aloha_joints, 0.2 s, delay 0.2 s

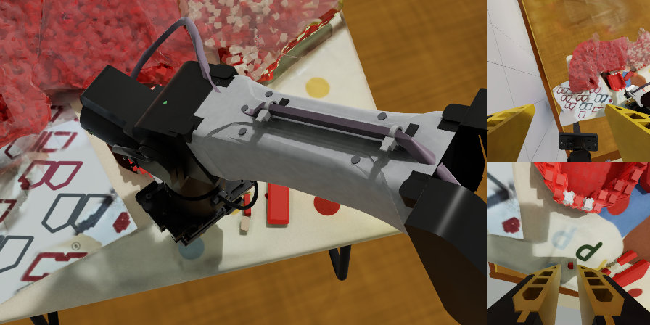R joints 58 125 94 -58 0 18, 224 45 24, 1 2 -100, 64 -77 -1, 20. L joints 13 76 97 -83 5 11, 273 359 315, 48 2 -87, 2 -100 -1, 94. Camera -2 4 703, 39 -1 -92, -1 -100 1
[0.228, 1.326, 1.694, -1.445, 0.095, 0.191, 1.00, 1.004, 2.184, 1.642, -1.004, 0.008, 0.311, 0.21]

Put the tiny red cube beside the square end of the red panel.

[0.228, 1.326, 1.694, -1.445, 0.095, 0.191, 1.00, 1.004, 2.193, 1.614, -0.999, 0.010, 0.320, 0.21]
